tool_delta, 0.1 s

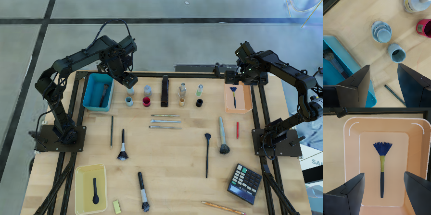R 376 930 547, 1 99 16, 100 0 -4, 43. L -187 893 537, 5 100 -3, 77 -6 -63, 30. Camera 1046, 0 91 41, 100 0 0

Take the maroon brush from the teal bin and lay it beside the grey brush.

R500500500500500500501 L465440488497502467500
